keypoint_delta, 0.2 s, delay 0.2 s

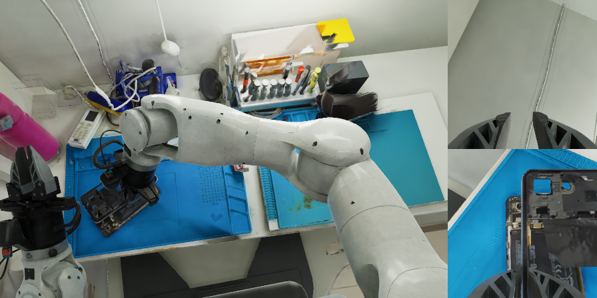R -218 762 177, -37 86 -36, -63 5 77, 4. L -335 533 201, -9 -51 85, 96 -27 -6, 17. Camera 834, 0 93 37, 100 0 0

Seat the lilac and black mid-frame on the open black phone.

R493509496501504508506503501 L497502495503503503494505502
